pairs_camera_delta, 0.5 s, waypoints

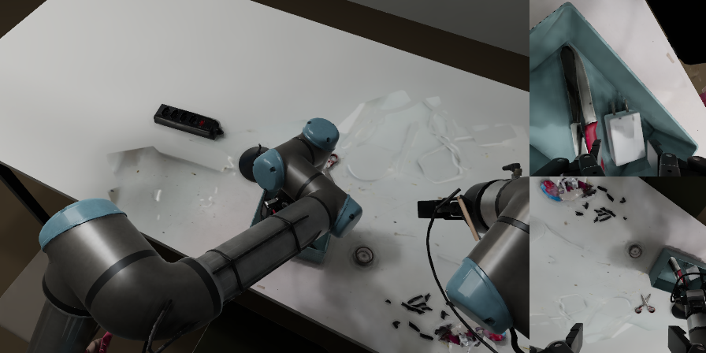R 317 54 792, -4 7 100, -100 2 -4, 87. L 35 107 1166, -27 63 73, -85 20 -49, 52. Camera 1105, 0 -54 -84

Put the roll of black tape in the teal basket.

R: position x=+0 y=+0 z=+0 grip=+1 | L: position x=+2 y=-34 z=-53 rotation rx=+0.2 ry=+0.3 rz=-0.2 grip=+36
